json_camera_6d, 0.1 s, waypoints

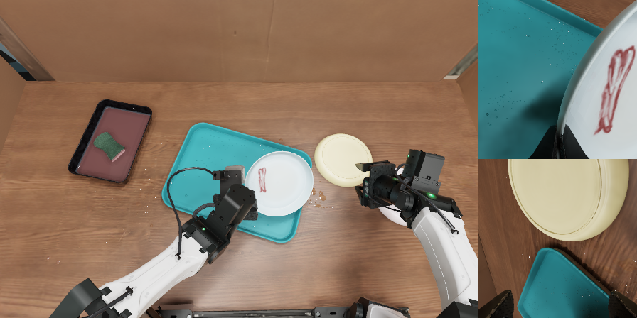R 315 46 774, -25 -20 95, 7 97 23, 60. L 18 85 773, 32 -35 88, 93 -5 -36, 3. Camera 859, 1 -40 -91
{"right": {"position": [0.315, 0.046, 0.774], "rotation": [0.966, -0.122, 0.229, 0.069, 0.972, 0.226], "gripper": 0.060}, "left": {"position": [0.018, 0.085, 0.773], "rotation": [-0.172, -0.936, -0.306, 0.933, -0.055, -0.356], "gripper": 0.003}}

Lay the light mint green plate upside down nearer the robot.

{"right": {"position": [0.266, 0.008, 0.713], "rotation": [0.957, -0.054, 0.285, 0.021, 0.993, 0.119], "gripper": 0.054}, "left": {"position": [0.026, 0.065, 0.758], "rotation": [-0.129, -0.813, -0.568, 0.953, 0.057, -0.298], "gripper": 0.000}}
